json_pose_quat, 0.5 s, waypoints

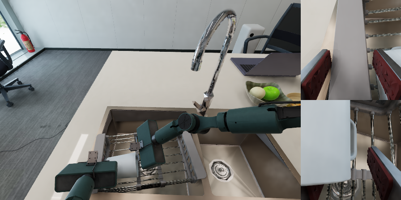R 706 71 -11, 6 62 -78, 96 17 21, 33. L 665 195 17, 71 18 -68, 12 -98 -13, 41. Base. Camera 426 1 528, 74 0 -67, 0 -100 0
{"right": {"position": [0.706, 0.071, -0.011], "rotation": [0.175, -0.579, -0.745, -0.280], "gripper": 0.033}, "left": {"position": [0.665, 0.195, 0.017], "rotation": [0.082, -0.917, -0.031, -0.389], "gripper": 0.041}, "base": [0.000, 0.000, 0.000]}

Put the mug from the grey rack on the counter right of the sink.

{"right": {"position": [0.703, 0.076, -0.011], "rotation": [0.177, -0.577, -0.746, -0.281], "gripper": 0.022}, "left": {"gripper": 0.000}}
